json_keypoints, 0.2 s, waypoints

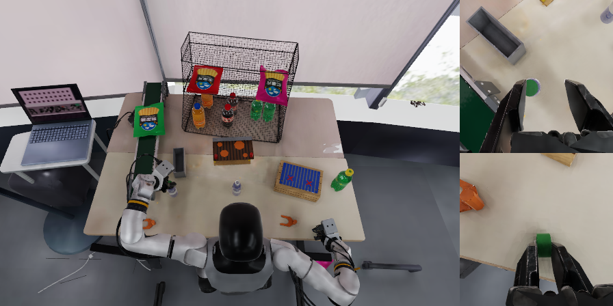R 129 -356 21, 62 14 -77, 23 -97 1, 13. L 294 261 166, 44 -38 -81, -67 -75 -1, 41. Camera -146 44 1126, 51 -2 -86, -1 -100 2
{"right": {"points": [55.4, -372.9, 114.1, 125.5, -340.3, 20.9, 133.2, -372.3, 21.3]}, "left": {"points": [241.7, 307.0, 264.1, 274.0, 238.5, 166.2, 314.6, 284.1, 166.7]}}

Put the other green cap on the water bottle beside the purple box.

{"right": {"points": [60.1, -374.1, 125.8, 134.0, -347.6, 34.5, 138.6, -367.0, 34.8]}, "left": {"points": [242.7, 287.3, 275.9, 266.8, 215.5, 177.9, 311.2, 258.0, 176.9]}}
